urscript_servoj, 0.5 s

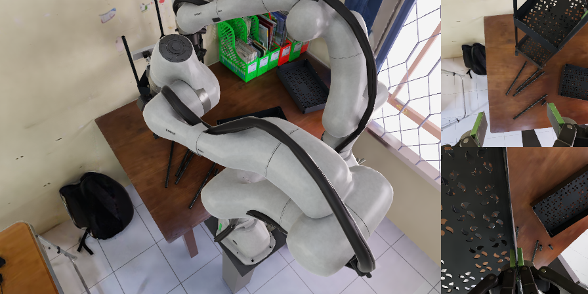R joints 5 31 19 -87 -5 109 72, 614 21 348, -14 3 -99, -71 -70 8, 4. L joints 6 -64 6 -161 1 127 9, 347 292 534, 48 1 -88, 3 -100 0, 87. Camera -285 499 1219, 46 -32 -83, -57 -82 -1
servoj([0.0911, 0.5378, 0.3367, -1.5177, -0.0951, 1.9107, 1.2484]) # right
rq_move(243) # right
servoj([0.1050, -1.1100, 0.1016, -2.8187, 0.0225, 2.2152, 0.1588]) # left
rq_move(0) # left

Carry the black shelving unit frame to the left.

servoj([0.2182, 0.6438, 0.3110, -1.3399, -0.0675, 1.8813, 1.6210]) # right
rq_move(255) # right
